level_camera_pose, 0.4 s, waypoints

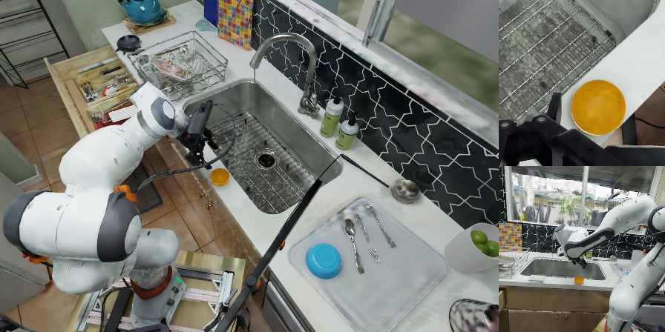R -126 858 647, 58 81 -12, -19 -1 -98, 89. Camera 1238, 0 81 58, 100 0 0
R468715412558581488481499402089

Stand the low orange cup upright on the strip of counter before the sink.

done
